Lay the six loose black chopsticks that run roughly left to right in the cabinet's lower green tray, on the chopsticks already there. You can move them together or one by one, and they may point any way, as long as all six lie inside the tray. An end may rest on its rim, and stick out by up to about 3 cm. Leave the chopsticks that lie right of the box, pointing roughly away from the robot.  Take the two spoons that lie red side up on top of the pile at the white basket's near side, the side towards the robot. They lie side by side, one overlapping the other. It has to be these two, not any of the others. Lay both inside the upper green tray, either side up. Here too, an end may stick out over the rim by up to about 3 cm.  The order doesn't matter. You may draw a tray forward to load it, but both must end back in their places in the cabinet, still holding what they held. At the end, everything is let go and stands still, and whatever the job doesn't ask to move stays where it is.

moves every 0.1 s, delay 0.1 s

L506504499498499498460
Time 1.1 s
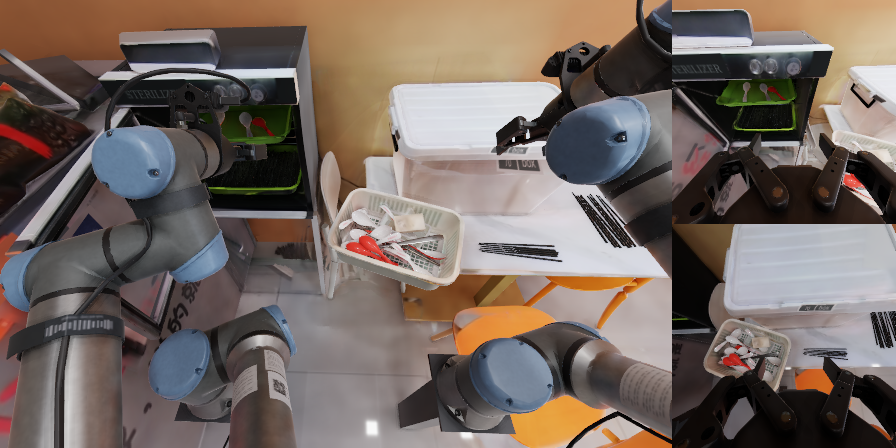C551 R594586370502588547600501495087 L445583375502553585600501497087

L512509499495499497460
L528521498488497492460
L538529497484496490460
L554540495478493486468
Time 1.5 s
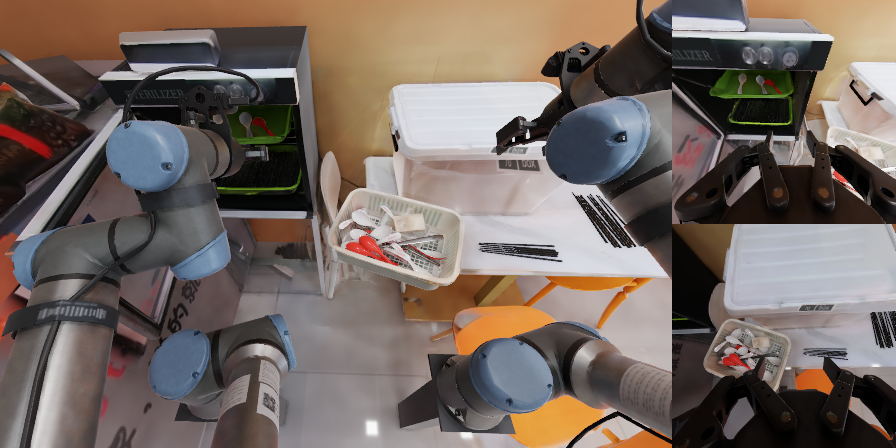C551 R594586370502588547600501495087 L453590375504563578600493501047

L558545494476492485475
L563548494474490484490
L562548494474490485500
L563547494475488487500
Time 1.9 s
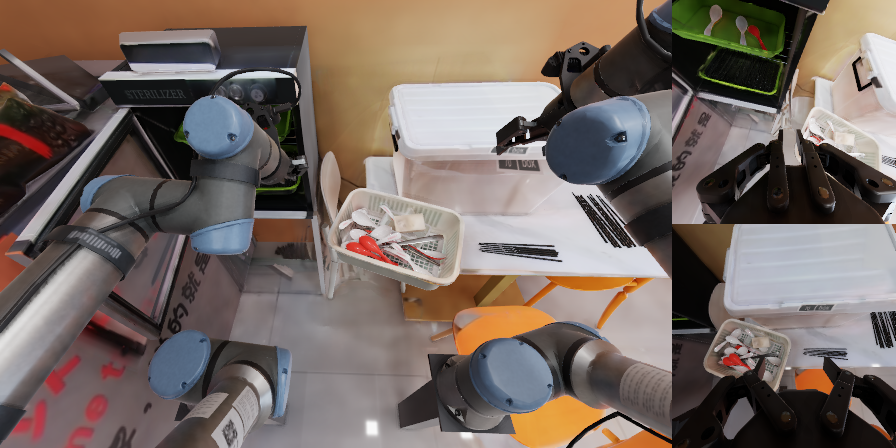C551 R594586370502588547600501495087 L475606372510582556596477517022

L562548494475487488500
L562548494475485490500
L561549495475485490500
L561549495475483493500
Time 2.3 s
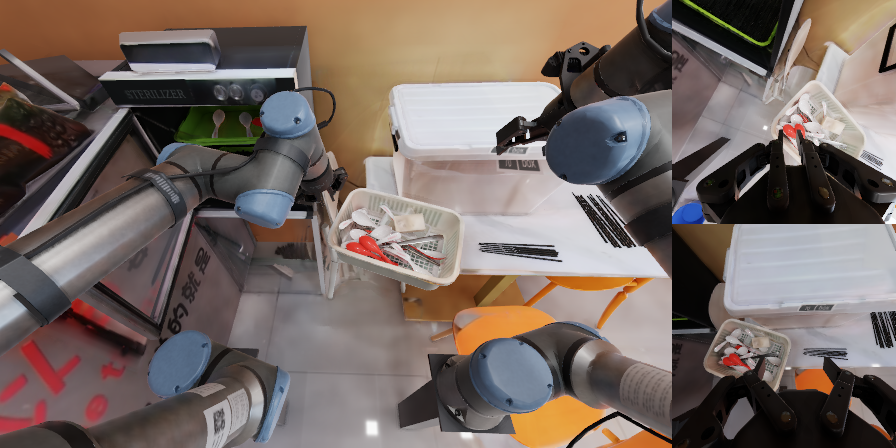C551 R594586370502588547600501495087 L497624370515594530587473542022

L560549495475482495500
L557549495476482498500
L553549495478482498500
L547550494481485499500
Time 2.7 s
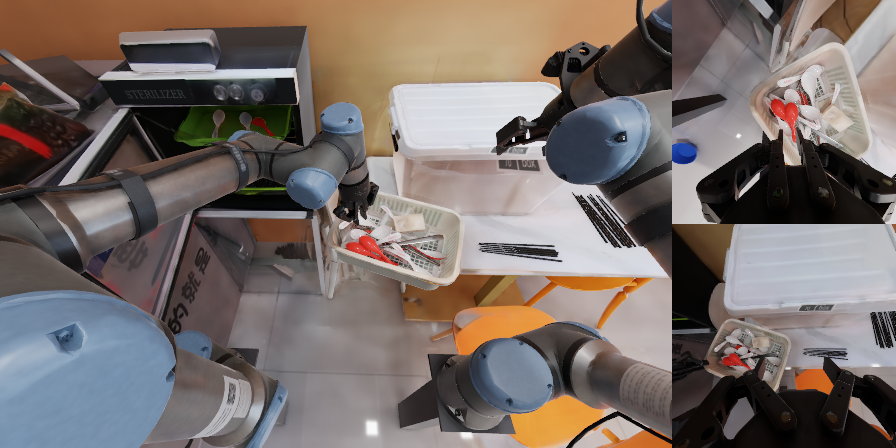C551 R594586370502588547600501495087 L518642369516599504573486566022

L543550494484487499500
L532548494489491499500
L525545496492493499500
L513533496496497500500
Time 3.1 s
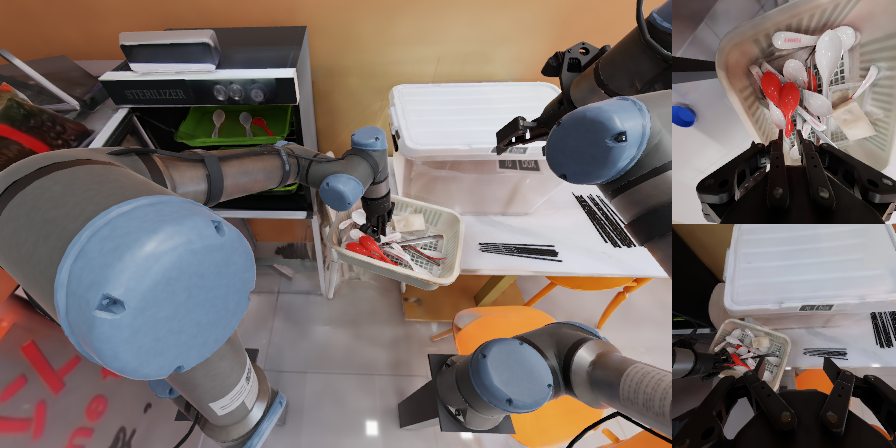C551 R594586370502588547600501495087 L531659367518598490563496577022

L508524497
L502510498
L501505499
hold
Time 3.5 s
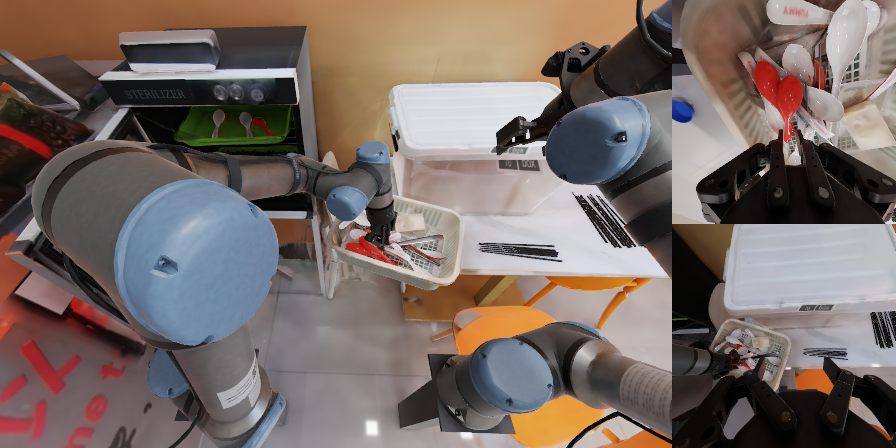C551 R594586370502588547600501495087 L533665366517598488563498578022

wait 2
L501506499
L502512498
L503523497
L504529496
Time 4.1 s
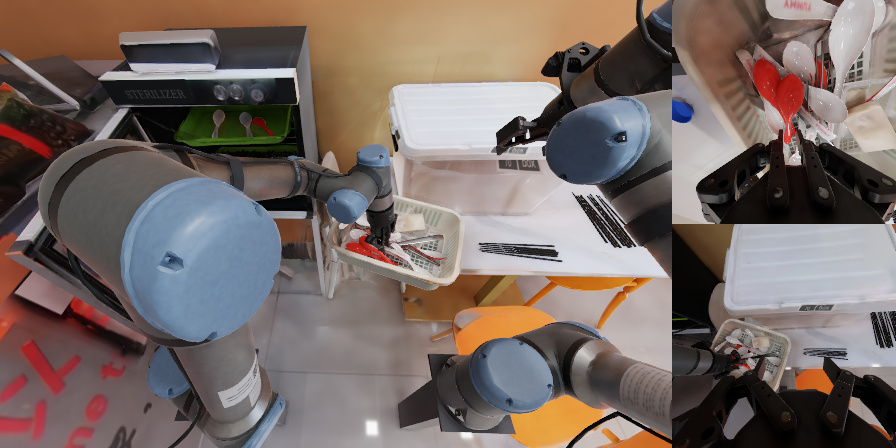C551 R594586370502588547600501495087 L533669365517598489563498578022

L504528496
L504522497
L502514498
L502512499
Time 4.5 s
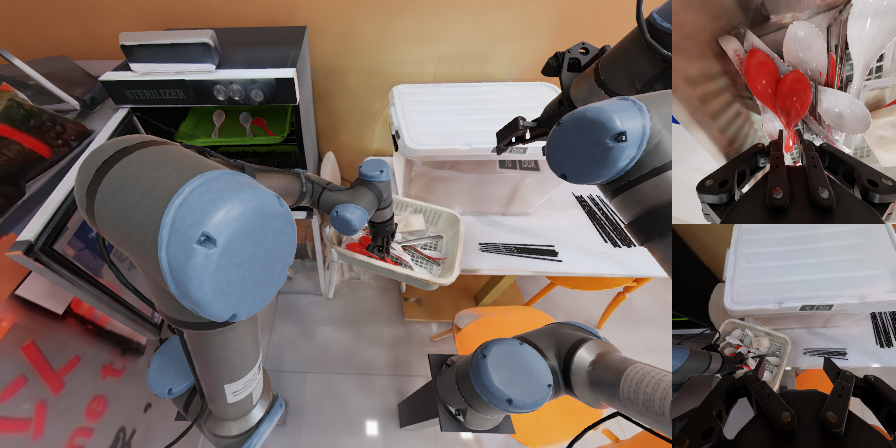C551 R594586370502588547600501495087 L535677364517598489563498578022

L501506499
L501504499
hold
hold
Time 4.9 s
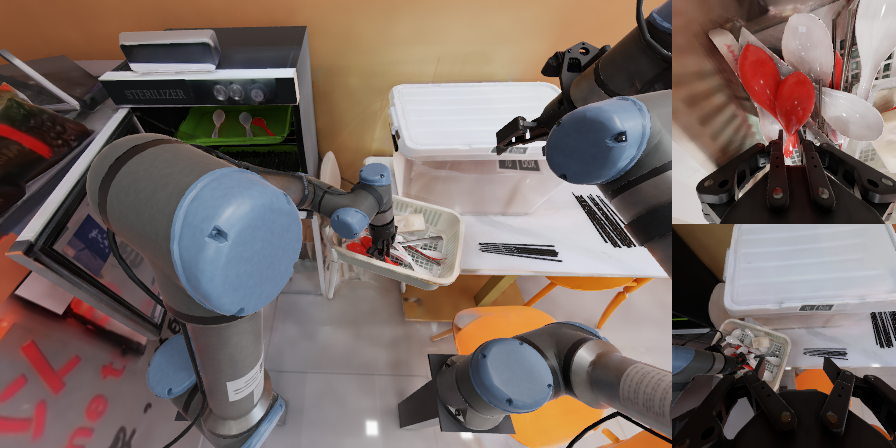C551 R594586370502588547600501495087 L535679364517598488563498578022

hold
hold
L500500500500500500478
L500500500500500500478
L500500500500500500478
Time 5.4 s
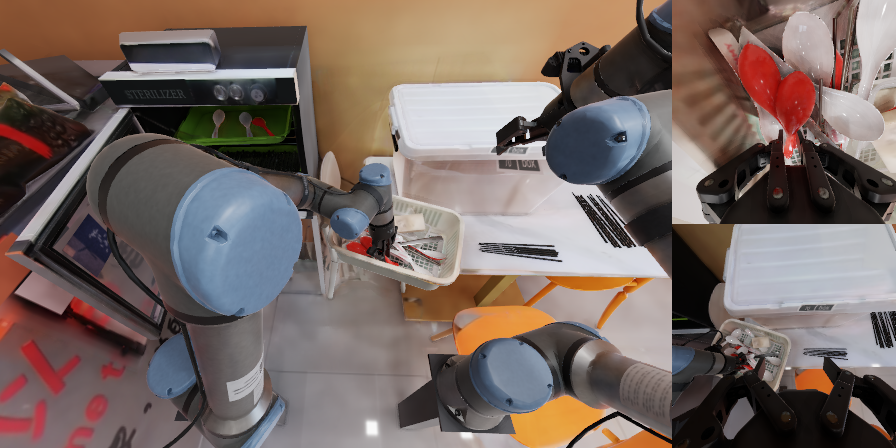C551 R594586370502588547600501495087 L535679364517598489563498578018

L500500500500500500482
L499492500500500500482
L499485501500500500482
L493464503
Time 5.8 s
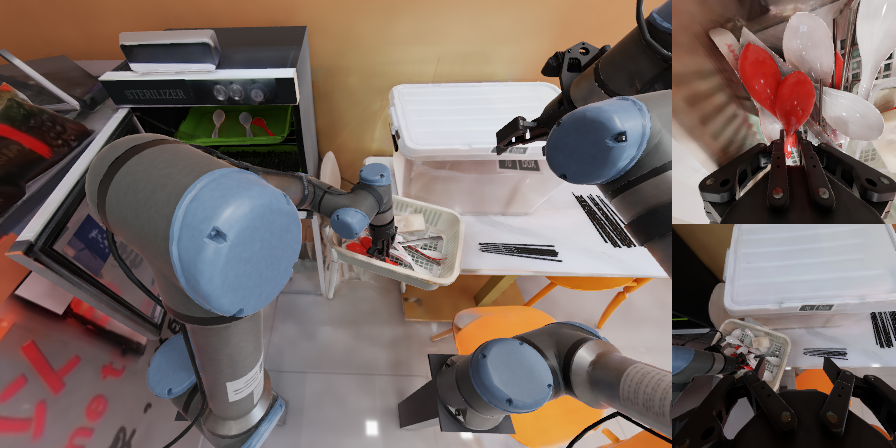C551 R594586370502588547600501495087 L535677364517598488563498578018

L487450507
L482443508
L481448509
L486463506
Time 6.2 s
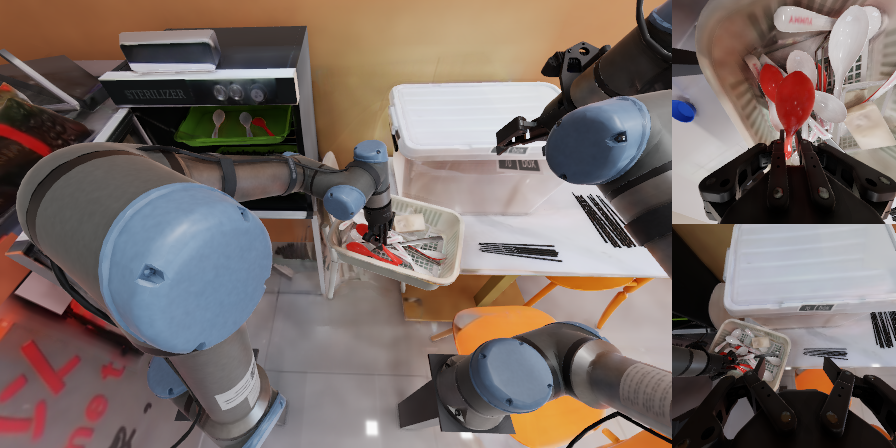C551 R594586370502588547600501495087 L529660366517598488563498578018

L490474505
L496489502
L498494502
hold
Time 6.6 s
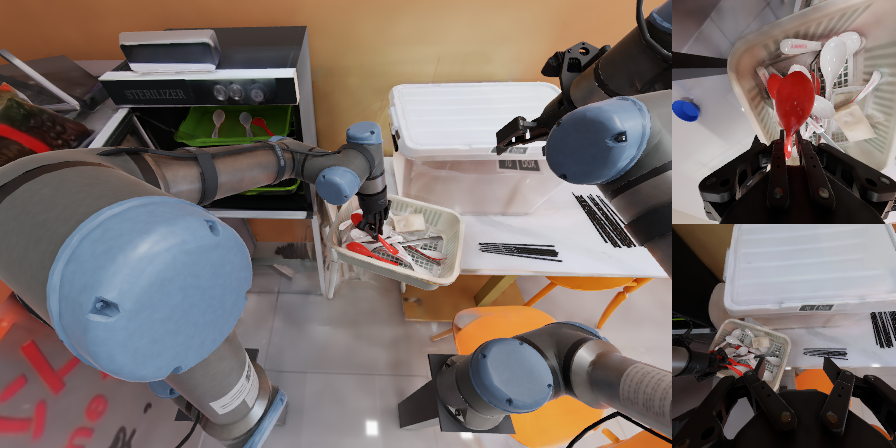C551 R594586370502588547600501495087 L527653367517598488563498578018

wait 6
L494497503503498499490
L488495506505496498490
L471488513512491495490
L460483519517486493490
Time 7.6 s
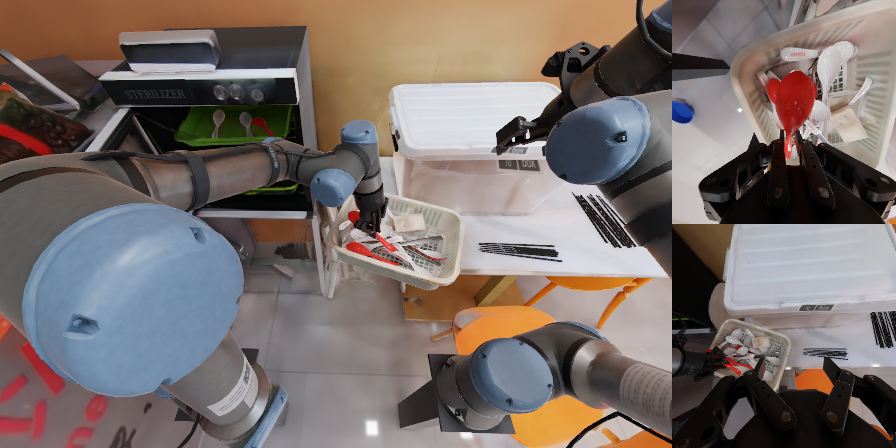C551 R594586370502588547600501495087 L523651369520598495559491580018

L444476526523481490490
L439474529525479489490
L433471531526478489490
L433470530525477489490
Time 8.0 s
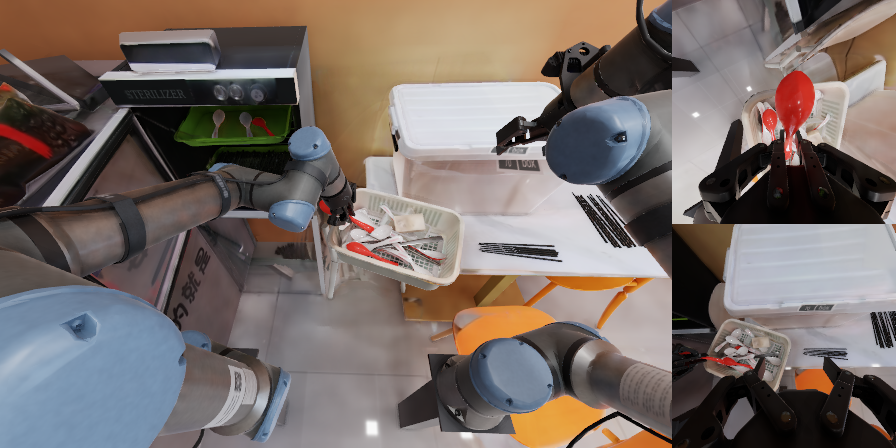C551 R594586370502588547600501495087 L501642380529590532535459584018

L432470530524477490490
L432470530524478490490
L432470530523478491490
L431470530523478490490
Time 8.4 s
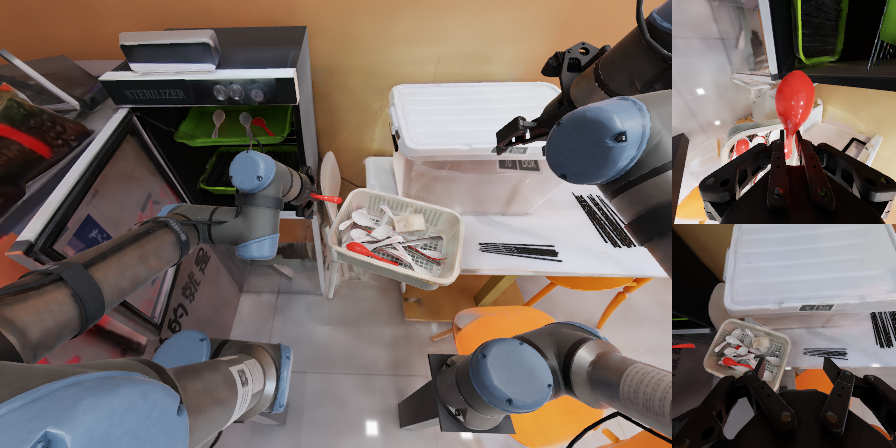C551 R594586370502588547600501495087 L477630391526571565505431573018

L431470529522478490490
L431470529522479490490
L433470529521479490490
L434471529521479490490
